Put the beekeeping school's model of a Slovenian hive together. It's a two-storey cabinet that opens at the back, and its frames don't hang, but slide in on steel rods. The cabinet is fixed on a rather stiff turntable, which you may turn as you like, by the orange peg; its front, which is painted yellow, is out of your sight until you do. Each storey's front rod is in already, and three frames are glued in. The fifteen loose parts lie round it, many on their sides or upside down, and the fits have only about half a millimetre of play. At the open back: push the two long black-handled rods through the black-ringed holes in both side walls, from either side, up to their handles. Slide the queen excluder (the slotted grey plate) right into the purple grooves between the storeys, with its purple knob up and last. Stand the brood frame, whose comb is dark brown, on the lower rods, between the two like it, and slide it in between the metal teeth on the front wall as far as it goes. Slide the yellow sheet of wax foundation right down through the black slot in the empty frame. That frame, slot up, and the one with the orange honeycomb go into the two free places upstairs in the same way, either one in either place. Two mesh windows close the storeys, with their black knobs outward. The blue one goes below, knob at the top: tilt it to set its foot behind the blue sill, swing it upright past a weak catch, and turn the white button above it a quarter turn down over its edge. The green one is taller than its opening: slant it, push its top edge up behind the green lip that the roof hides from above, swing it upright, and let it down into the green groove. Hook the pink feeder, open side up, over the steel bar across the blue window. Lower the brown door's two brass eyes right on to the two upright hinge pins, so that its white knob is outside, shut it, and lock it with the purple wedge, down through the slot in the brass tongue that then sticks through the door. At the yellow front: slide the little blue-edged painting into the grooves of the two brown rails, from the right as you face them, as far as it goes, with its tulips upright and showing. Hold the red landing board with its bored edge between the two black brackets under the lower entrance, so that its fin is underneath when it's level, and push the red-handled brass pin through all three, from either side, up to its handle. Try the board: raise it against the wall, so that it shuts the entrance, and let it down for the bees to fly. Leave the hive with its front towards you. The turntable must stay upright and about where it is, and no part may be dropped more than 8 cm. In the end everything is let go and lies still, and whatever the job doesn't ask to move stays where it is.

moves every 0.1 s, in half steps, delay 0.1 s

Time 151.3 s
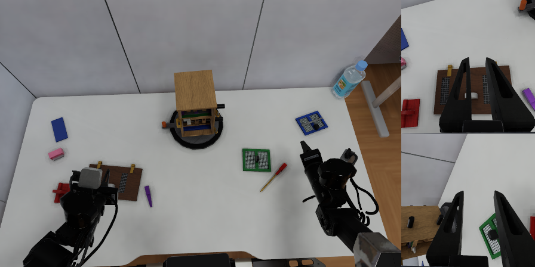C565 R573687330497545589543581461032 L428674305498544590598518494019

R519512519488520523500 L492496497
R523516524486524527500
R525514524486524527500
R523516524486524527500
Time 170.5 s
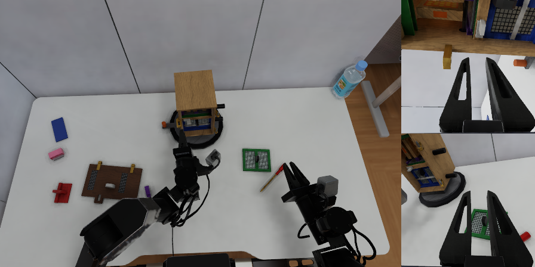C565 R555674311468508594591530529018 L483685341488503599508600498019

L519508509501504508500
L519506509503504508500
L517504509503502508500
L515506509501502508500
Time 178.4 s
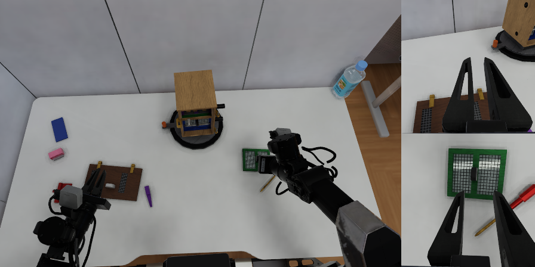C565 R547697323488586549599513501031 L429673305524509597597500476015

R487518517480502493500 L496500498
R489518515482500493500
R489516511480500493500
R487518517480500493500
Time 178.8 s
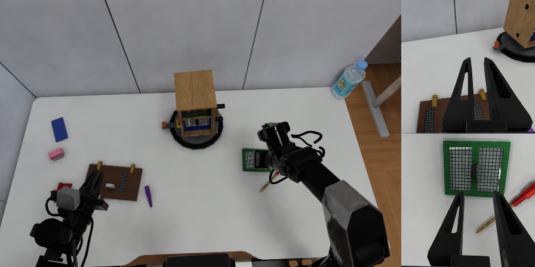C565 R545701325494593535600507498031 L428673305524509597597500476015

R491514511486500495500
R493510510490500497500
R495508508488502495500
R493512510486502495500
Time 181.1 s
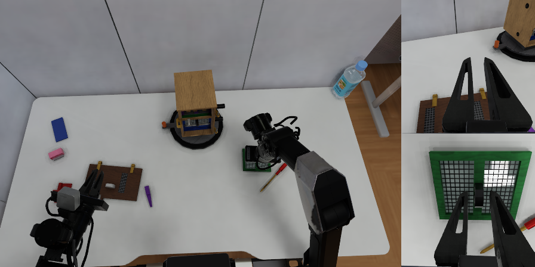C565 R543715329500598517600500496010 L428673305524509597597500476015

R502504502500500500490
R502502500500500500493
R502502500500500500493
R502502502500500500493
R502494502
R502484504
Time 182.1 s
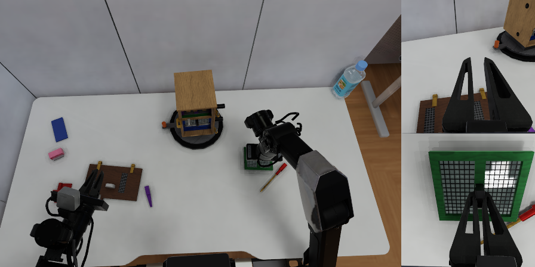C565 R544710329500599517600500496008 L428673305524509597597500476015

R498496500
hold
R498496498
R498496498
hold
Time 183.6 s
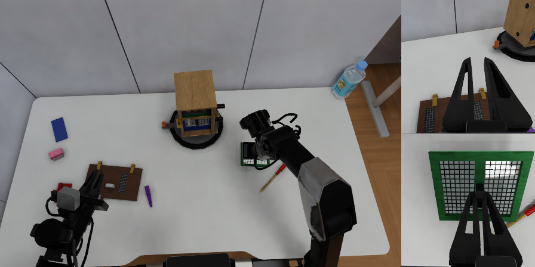C565 R537701330499594533600501497008 L428673305524509597597500476015

R436466500540494501493
R434468498538494500493
R434466498538492500493
R436464500540492503493
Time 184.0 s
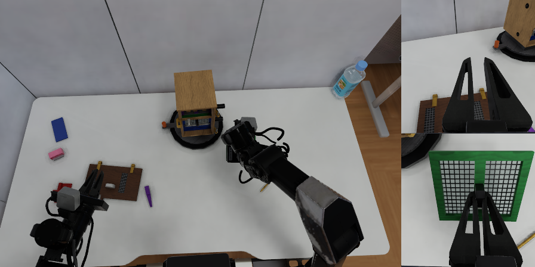C565 R525694331498581558600502501008 L428673305524509597597500476015

R436466500540492503493
R436466500540494501493
R434468500538494500493
R434470498538492500493
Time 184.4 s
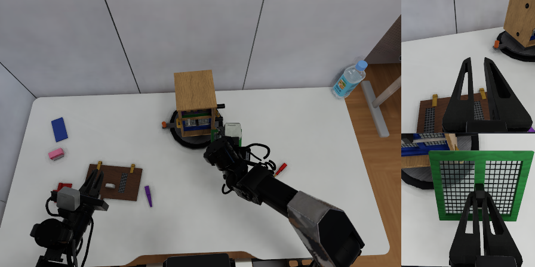C565 R511684332494558581600502506008 L428673305524509597597500476015

R434470500540494501493
R434472500538494500493
R444480502532494500493
R458486503524496500493
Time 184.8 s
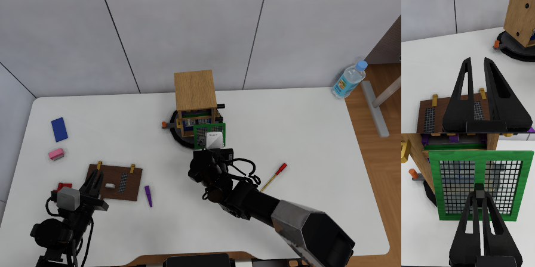C565 R500678333491537593600501510008 L428673305524509597597500476015

R470492506518498499493
R474492506514498501493
R485498511508500501493
R495502514
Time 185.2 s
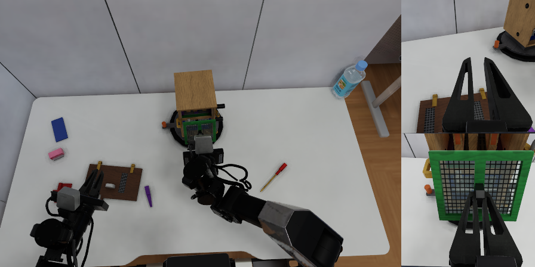C565 R495676334489527596599501511008 L428673305524509597597500476015

R499504516
R499500518
R499500520502500500493
R501500520
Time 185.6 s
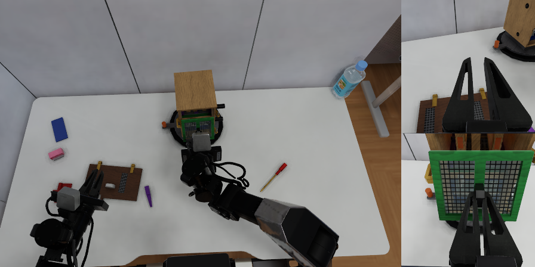C565 R494676337489526596599500511008 L428673305524509597597500476015

R501502514
R501500508
R500502504
R502504502
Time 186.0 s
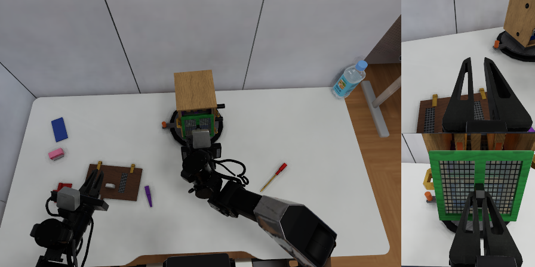C565 R494675338489526596599501511008 L428673305524509597597500476015

R502504502
R502504502
R502502502
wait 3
R498504506
R497506512
R499506510
R499500510
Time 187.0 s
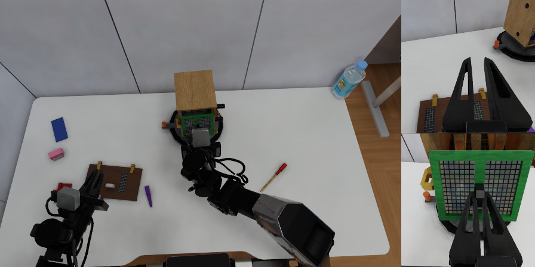C565 R494677340490527596599500511008 L428673305524509597597500476015

R499496514
R499496514
R499498514
R497500514
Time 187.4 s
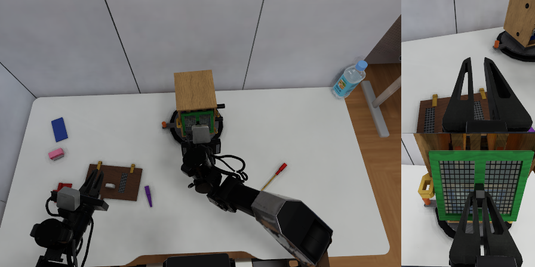C565 R494676342489526596599500511008 L428673305524509597597500476015

R499500514
R499500514
R499500514
R499500514
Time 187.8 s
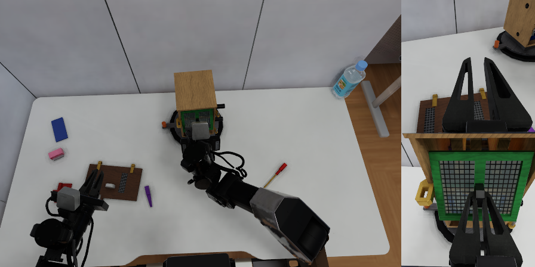C565 R493677345489526596599500511008 L428673305524509597597500476015

R497500514
R499498514
R499498512
R499496508
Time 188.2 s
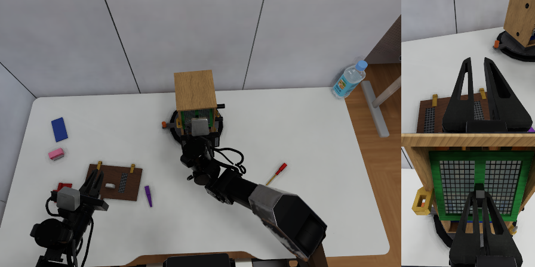C565 R493676347489526596599500511008 L428673305524509597597500476015

R500496506
R500492504
R500486502502502502492
R500484502
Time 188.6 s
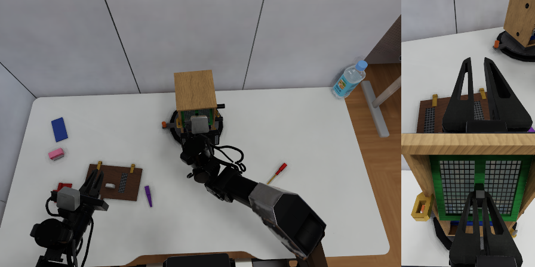C565 R493675348490526596599501511008 L428673305524509597597500476015

R500488502506500500493
R500490502510500501493
R500496504516500501492
R500500506522500501493
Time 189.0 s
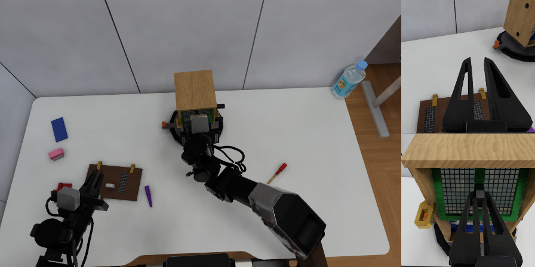C565 R493673349489519598599500511008 L428673305524509597597500476015

R500504506524500504493
R500506506524500504493
R500508506522500503493
R498508506524500502493
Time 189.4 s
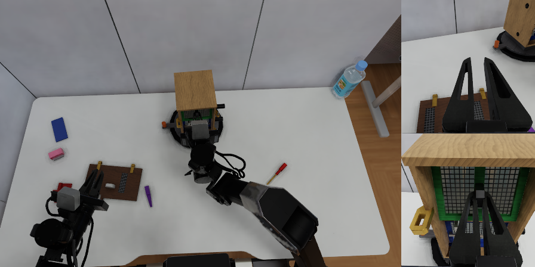C565 R493673351489502599599500511008 L428673305524509597597500476015

R498508506522500501493
R500508506520500501493
R498508504516500501493
R498508504512500501493
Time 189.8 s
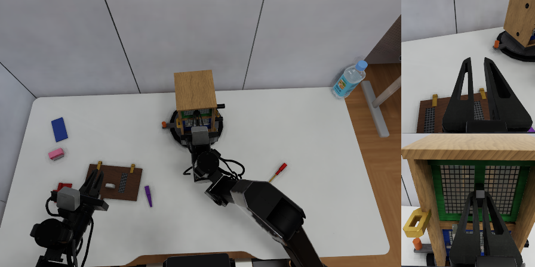C565 R493674352490486598599499510008 L428673305524509597597500476015

R498512502
R500512500
R500512500
R500510502
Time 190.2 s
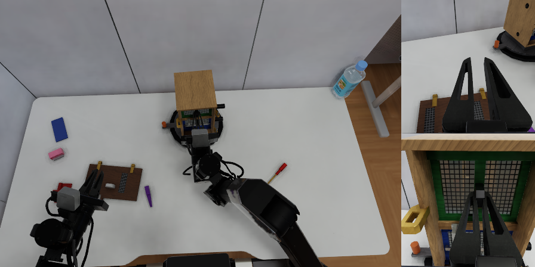C565 R493675352490484598599499510008 L428673305524509597597500476015

R500508502
R500504500
R500504500
R500504500
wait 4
R500500500500500500514
R500496502502500500512
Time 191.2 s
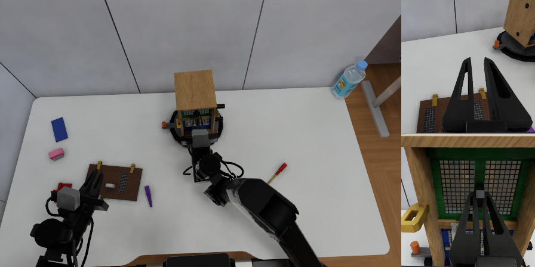C565 R493676352489484598599499511014 L428673305524509597597500476015

R500498502502500500509
R500496500
R500494500
R500492500
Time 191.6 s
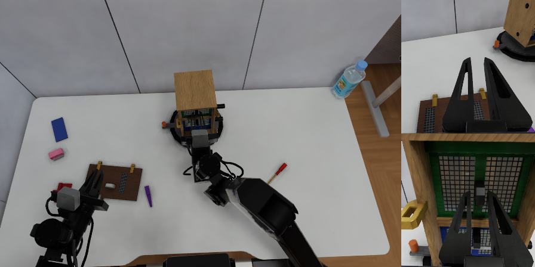C565 R493676352489484598599499510019 L428673305524509597597500476015

R500492500
R500494500
R500496500
hold
hold
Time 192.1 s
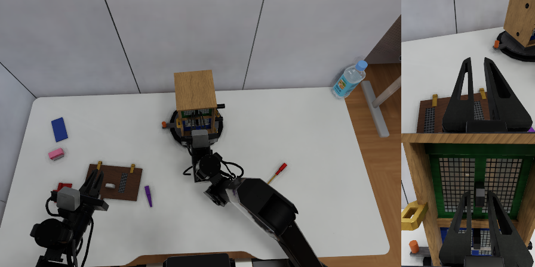C565 R493676352489483598599499511019 L428673305524509597597500476015

R499498484498500502500 L475518510496490500540
R500500468496500502500 L453534521490478499540
R499500460496498502500 L442546528486474499538
R511500457492496499500 L442550528486474499518
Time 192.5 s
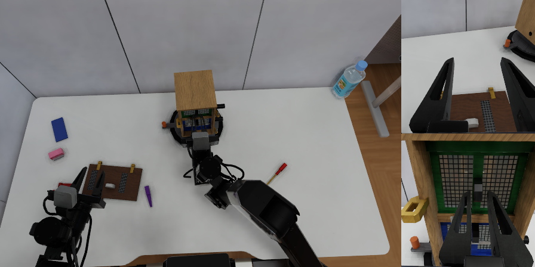C565 R493676347489486598599499511019 L420678308511513599599499489064

R529504458486498497500 L438550530488472499507
R539502458486498495500 L440552530486474499500
R547498459490496495500 L440554530486474497500
R559500462494494494500 L436552530486474497500
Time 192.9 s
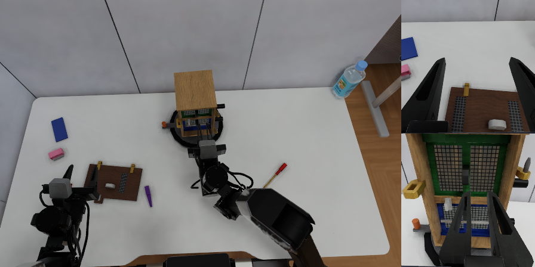C565 R500677340487493599599498513019 L410684313496518598600498504068

R564498466496494494500 L436554532486476499500
R547498481 L459538521490484499500
R545496479496498498500 L459536521492484497500
R552498471496496496500 L448540525492480497500
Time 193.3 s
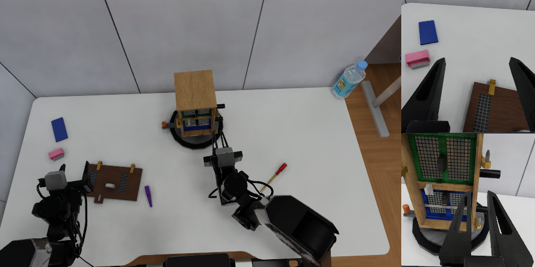C565 R509676335483496598598495517019 L401691317484524596599498517068

R566496466496496494500 L436548530488476497500
R544496477 L459538521490484497500
R544498477498498496500 L459536521492484497500
R552500471496496494500 L448540525490482497500
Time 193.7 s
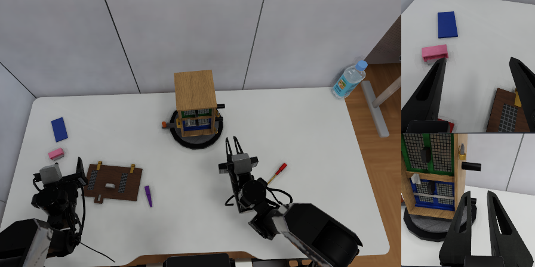C565 R518676330479498598598492520019 L392698321472529592596498529068

R566498466496496494500 L438548530488478497500
R545494479 L457536519492484499500
R545498479496498496500 L459538519492486499500
R552500471494496494500 L448542525492484497500
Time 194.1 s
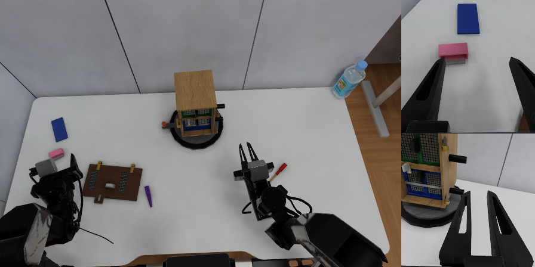C565 R527675325476501597597490524019 L383704326462533587592499540068

R568496466496496494500 L436548528490480497500
R546496477 L457538517490486497500
R550500477498500498500 L482522507494494498500
R554502471496496494500 L496508502
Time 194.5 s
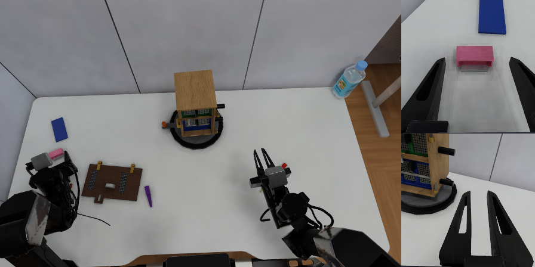C565 R537675320472503596595487528019 L375710329456538581588501548068

R566496468496498494500 L496502502
R545494479
R537496482498500498500
R531502484
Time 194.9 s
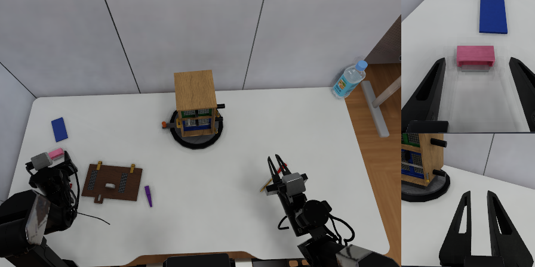C565 R547674315469506595594485531019 L375710329456538581588500548068

R537498484498500498500
R529500486
R525500490
R519502491498500498500
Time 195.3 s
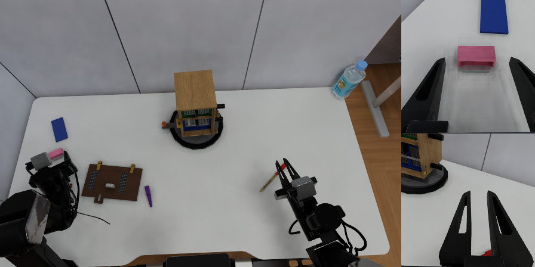C565 R552674313469507595593484532019 L374710329455538581588500548068

R517502491
R517500491
R516500493500500498500
R514502493
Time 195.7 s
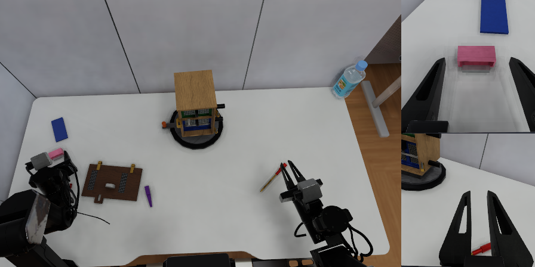C565 R554674311468507594593483533019 L374710329455538581588500548068

R510502497
R504502498
R500504498
R500504498
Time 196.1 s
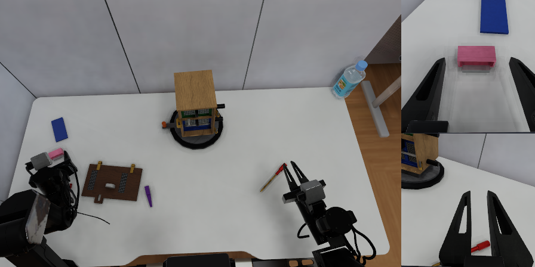C565 R555674311468507595593483532019 L374710330455537581588500548066

R500504498
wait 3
L493514516500502502492
L488526527500504502492
L491528521
L491528515
L491522519
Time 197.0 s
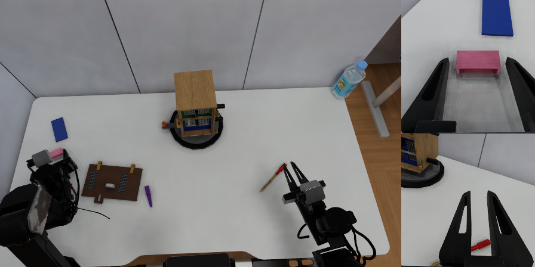C565 R555674311468507595593483532019 L372714333456537581588501548060

L493514514500502500460
L500510504500502500460
L502502500500502502460
L502500500500502500460
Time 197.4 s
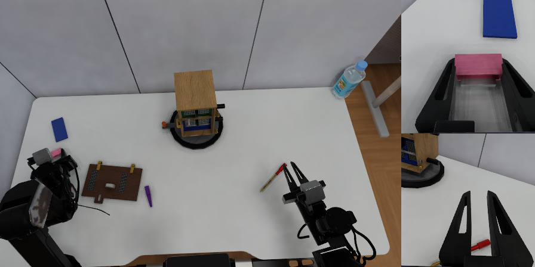C565 R555674311468507595593483532019 L371715335456537582588501547044

L502500500500502500460
L502500500500502500460
L502490500
L502480500
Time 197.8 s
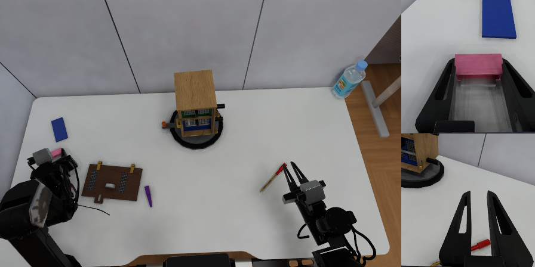C565 R555674311469507595593483532019 L371715335456537582588500547044

L502468496
L500456496
L500462500
L498476502
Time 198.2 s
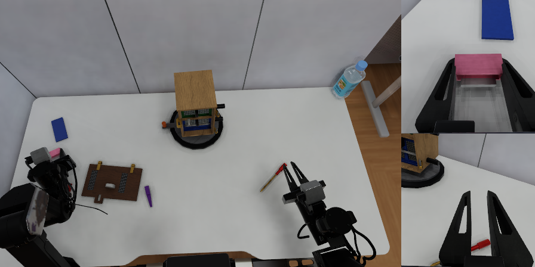C565 R555674311469507595593483532019 L372711334457538582588500547044

L500490502
L500496500
L500494500
L500494502
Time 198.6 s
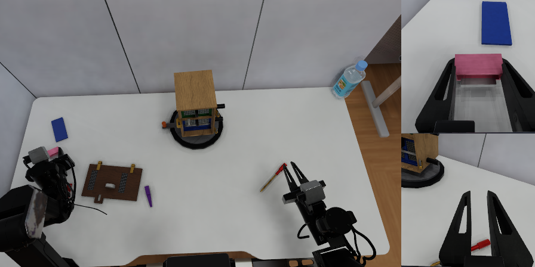C565 R555674311469507595593483532019 L371710334457538582588500547044

L500496500
hold
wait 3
L524484496500506506490
L549466489497512510490
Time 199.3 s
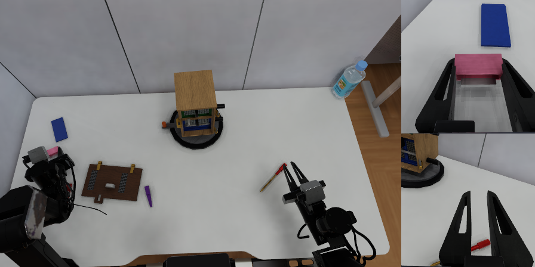C565 R555674311469507595593483532019 L372709334457537582589502546044

L557460490499514510490
L563460488501516512490
L569470484501520516490
L573474485501522516490
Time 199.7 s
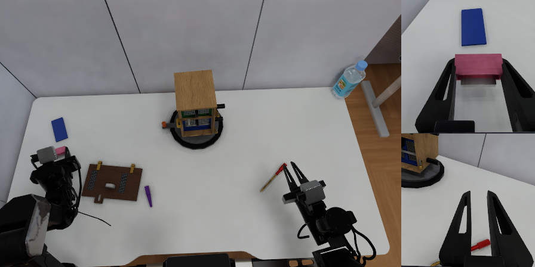C565 R555674311469507595593483532019 L386702331465534587594513533044

R470498500496490502520 L571476485501522514490
R440498498492480501520 L573474485501522514490
R424492499492476503511 L571474483503520514490
R422492499492476503500 L571472483503522514490
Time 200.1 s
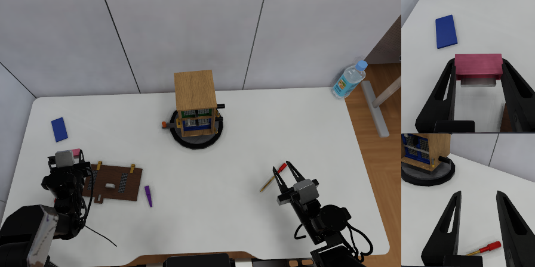C565 R547674310460511591590485542038 L397699329473531591595521521044

R420496499490474503500 L573474483503524514490
R424496497490476503500 L569476484503522514490
R424496497490476501500 L569478484503522514490
R420496497490476501500 L571476483505524514490
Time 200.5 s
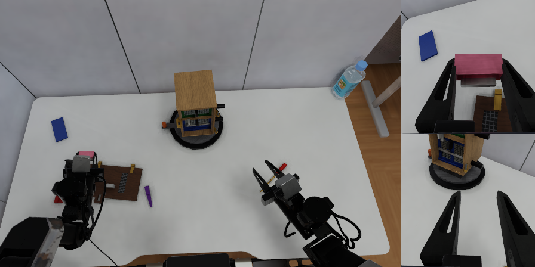C565 R531673310444518581581491558038 L412694325486527595594533504044

R424496499492476503500 L567476482505522512490
R424498497492476503500 L567476482505522512490
R424500497490476503500 L569476482505524512490
R424498497490476503500 L567480484505522512490
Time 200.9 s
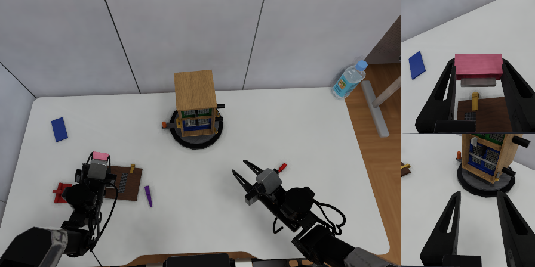C565 R516673309431521570571497571038 L425689323499523597590542491044

R424498499490476501500 L567478484505522512490
R422498497490476501500 L571478483505524512490
R426498497490478503500 L567476482507522510490
R426498497490478503500 L569474484509522511490
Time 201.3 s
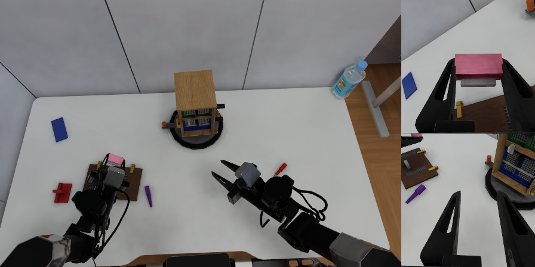C565 R504673308422524558560502580038 L436687319510522597584550480044

R422498499490476501500 L573474485509524513490
R426498499492476501500 L571474485507522510490
R428500499492480503500 L571476485507520510490
R428500499490480503500 L573476483509522511490
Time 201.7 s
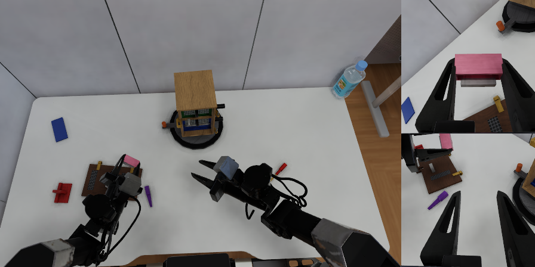C565 R490672308414526544548508587038 L449682317522518596576559472044

R430502499492480501500 L571478483509522511490
R456500501496488502500 L547488489506514506490
R472502504498494500500 L539492492504510504490
R478504505 L537492492504510504490
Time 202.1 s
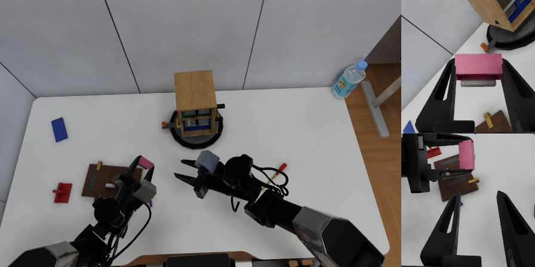C565 R480673308410527535540512591038 L460678314533514593569565466044

R478502505 L539492492504510504490
R480506503 L532494494504508504490
R484502503498498502500 L526496496502506504490
R486500503 L522498495502504504490
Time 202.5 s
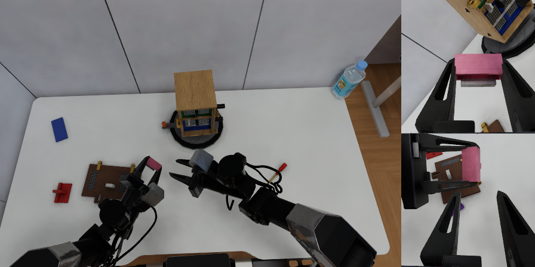C565 R477674308410527535539512591038 L465677313537512592565567465044

R488500503 L518498495502504504490
R488500501 L518500495
R488500501 L518498497502504502490
R490500503 L520498497502506502490
